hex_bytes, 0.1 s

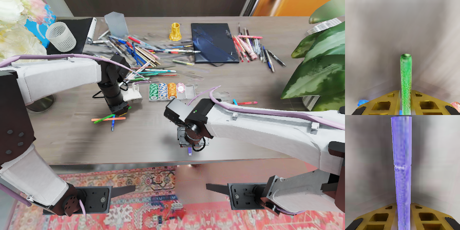R 72 538 133, 0 100 0, 100 0 3, 10. L -215 540 270, -8 100 -4, 51 0 -86, 9. Camera 553, 1 91 42, 100 -1 0

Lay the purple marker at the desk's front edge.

7F3800800800800800BE880B7FC7F5800800800FFF
